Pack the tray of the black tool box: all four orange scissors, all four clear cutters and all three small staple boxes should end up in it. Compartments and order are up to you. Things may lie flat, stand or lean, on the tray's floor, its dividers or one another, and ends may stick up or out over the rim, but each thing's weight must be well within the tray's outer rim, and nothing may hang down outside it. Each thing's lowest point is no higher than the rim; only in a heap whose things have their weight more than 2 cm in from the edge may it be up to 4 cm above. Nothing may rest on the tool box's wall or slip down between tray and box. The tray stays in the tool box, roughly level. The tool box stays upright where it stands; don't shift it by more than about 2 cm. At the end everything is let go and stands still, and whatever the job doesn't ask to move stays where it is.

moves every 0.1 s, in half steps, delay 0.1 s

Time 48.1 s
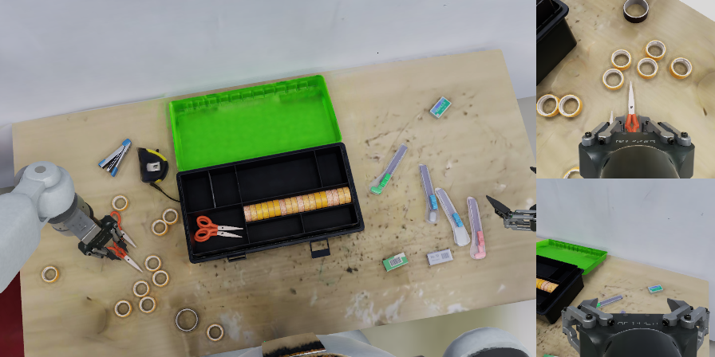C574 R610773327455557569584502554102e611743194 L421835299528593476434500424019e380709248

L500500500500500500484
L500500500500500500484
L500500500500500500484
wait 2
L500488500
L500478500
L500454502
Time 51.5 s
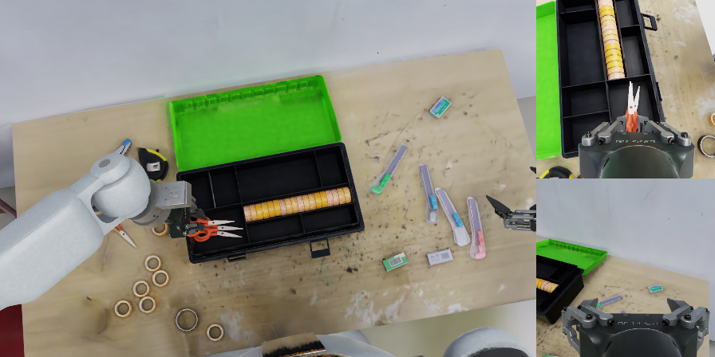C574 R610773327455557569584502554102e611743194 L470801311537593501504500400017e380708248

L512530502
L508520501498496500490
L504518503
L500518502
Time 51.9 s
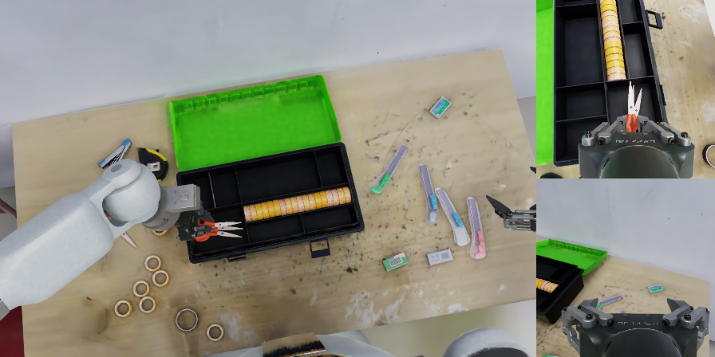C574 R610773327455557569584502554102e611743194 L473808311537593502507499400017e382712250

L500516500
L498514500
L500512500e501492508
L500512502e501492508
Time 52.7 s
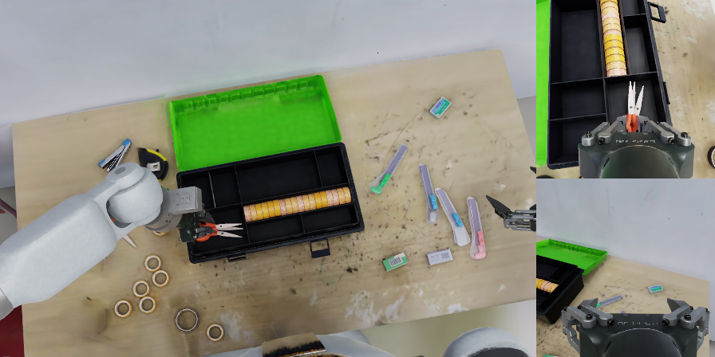C574 R610773327455557569584502554102e611743194 L473813311537593502507499400017e383712251

hold
hold
L500500500502500500514
L500500500502500500507
L501500496500500500505
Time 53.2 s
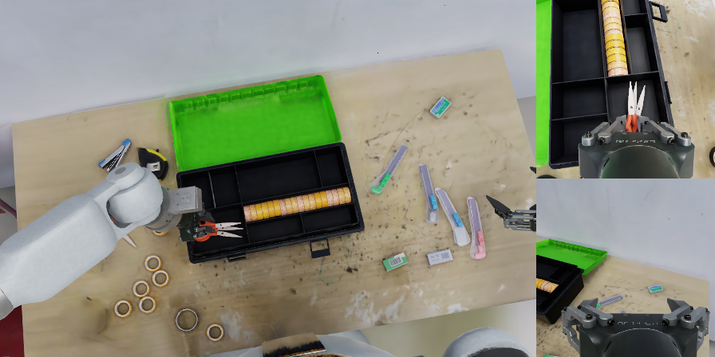C574 R610773327455557569584502554102e611743194 L473813311537593503507500400021e383712251

hold
hold
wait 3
L500474500
L500450500
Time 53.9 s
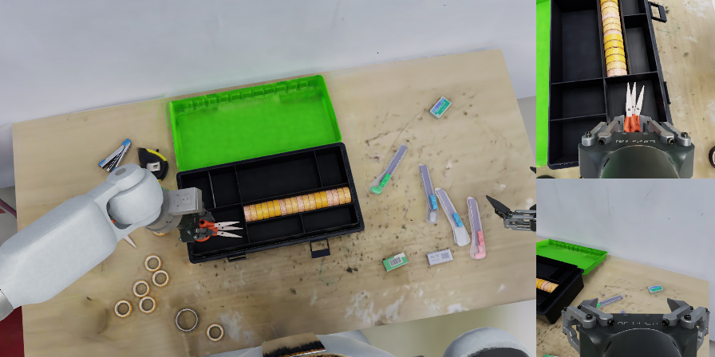C574 R610773327455557569584502554102e611743194 L472813311537593502508500400024e383712251

L479430507502512502500
L454426507499522504500
L435456516501524504500
L429488515501524504500
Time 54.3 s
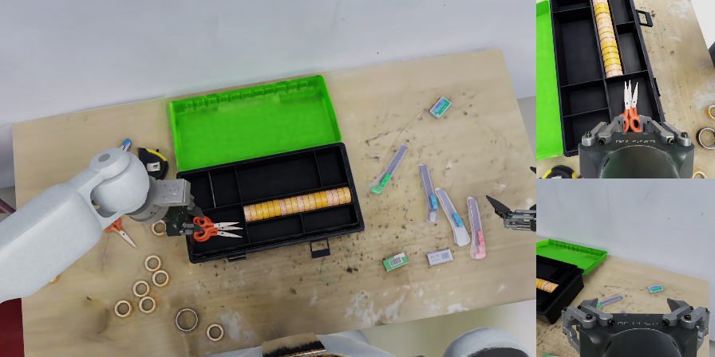C574 R610773327455557569584502554102e611743194 L468801310536593499499499400024e380706250

L425504510499522506500
L427502515501524506500
L425504514503526507500
L433504512501522506500
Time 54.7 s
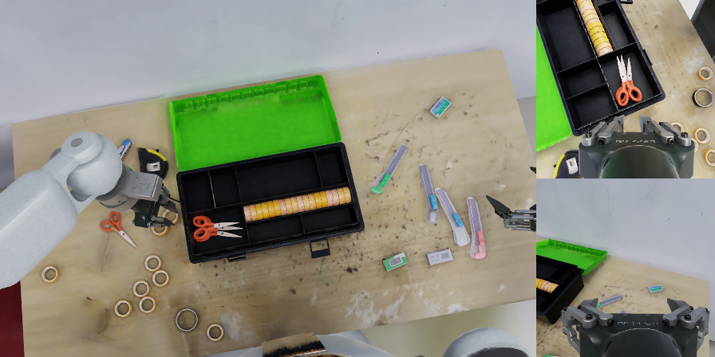C574 R610773327455557569584502554102e611743194 L452800313531595493477500403024e379701249

L436512510501522506500
L433520512503526507500
L442520509501520506500
L442522511501520504500
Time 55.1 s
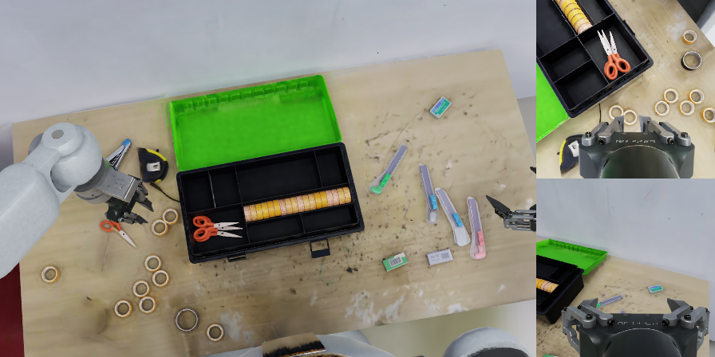C574 R610773327455557569584502554102e611743194 L439803314526596489460500408024e378699249

L437526512503526505500
L438526510501522506500
L442528509501520504500
L440530511503522505500
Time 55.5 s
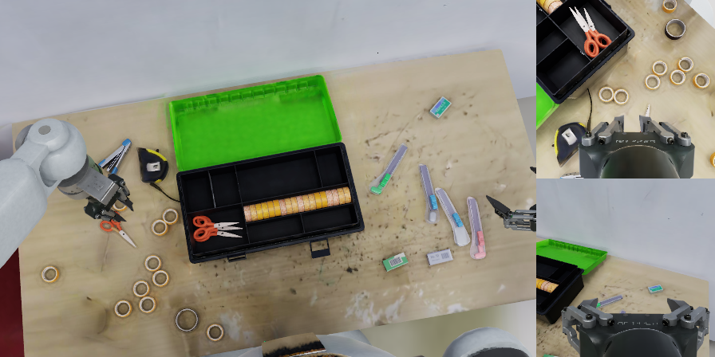C574 R610773327455557569584502554102e611743194 L427808316520597486444500417024e379700250

L440532507503520505500
L461522504502512502500
L475522504500506502500
L479526505500506502500
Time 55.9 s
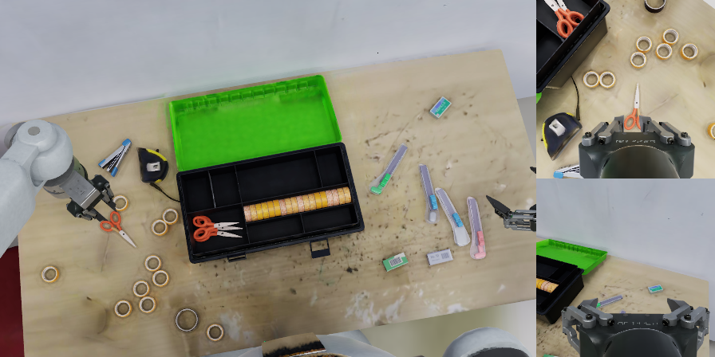C574 R610773327455557569584502554102e611743194 L418813317517598486435500424024e379700250

L482526501
L484522501500502500500
L487518504
L489514502500502500500
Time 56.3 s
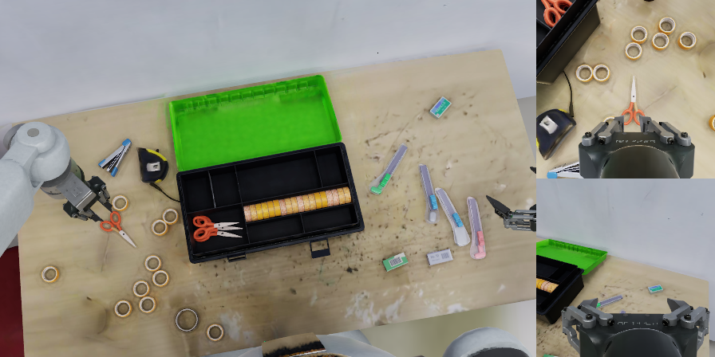C574 R610773327455557569584502554102e611743194 L414818318516598486432500426024e380702252

L491510503
L494510501500502502500
L494510501
L494510501500502500500
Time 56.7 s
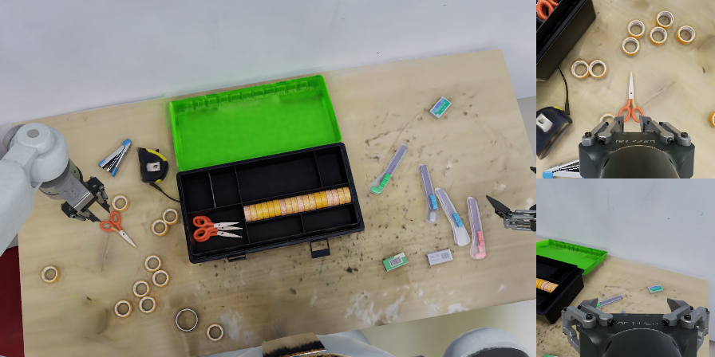C574 R610773327455557569584502554102e611743194 L413821318515598486432500427024e380703252

L491508503
L496506501
hold
hold
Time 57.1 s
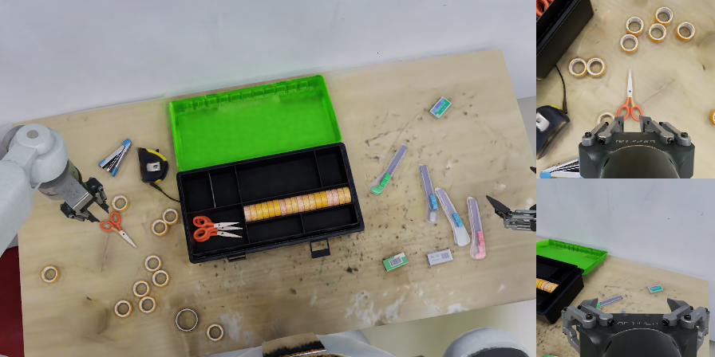C574 R610773327455557569584502554102e611743194 L412822318515598486431500428024e381703253

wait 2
L514516488500502500508
L526528478500504500508
L526524476498504500506
L518522487
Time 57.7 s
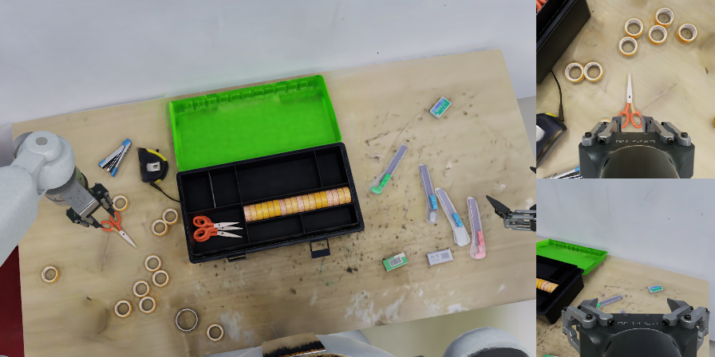C574 R610773327455557569584502554102e611743194 L414826315514598485430499429030e381705252

L511526494
L509526491
L505520495
L502514498
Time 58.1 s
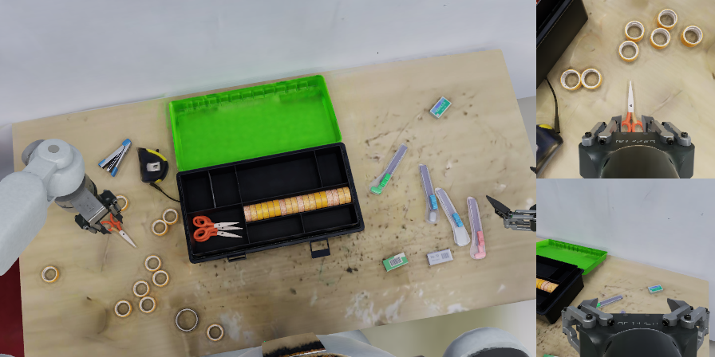C574 R610773327455557569584502554102e611743194 L417830314514598485429499429031e382706253

L500512498
L498512500
L500512500
L500512498
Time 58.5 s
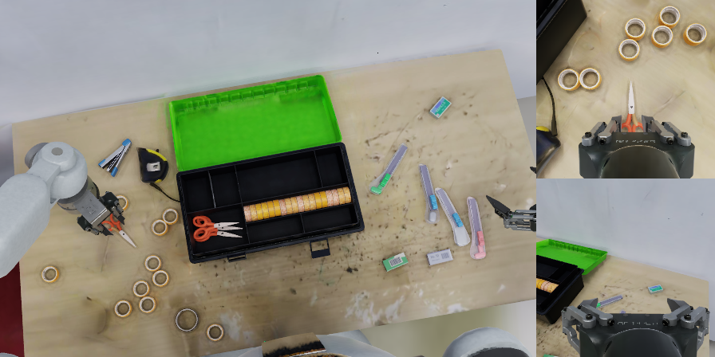C574 R610773327455557569584502554102e611743194 L417833313514598485430499429031e382708254

L500510500
L500508500
L500504500
hold
